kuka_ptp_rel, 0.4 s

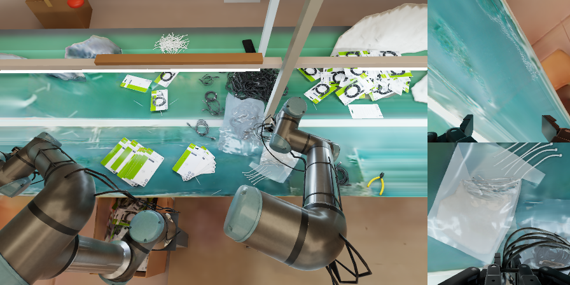R joints 66 -103 132 -132 -86 -18, 431 -280 165, 23 -1 -97, 10 100 1, 17. L joints 146 -83 110 -147 -91 1, 239 848 242, 29 41 -86, -82 57 0, 88. Camera -97 -4 1089, 46 2 -89, 1 -100 -1

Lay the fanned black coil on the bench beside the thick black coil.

R: PTP_REL {A1 -10.23, A2 10.16, A3 -5.80, A4 -4.35, A5 -0.16, A6 -0.73}
R: GRIP(0.4)
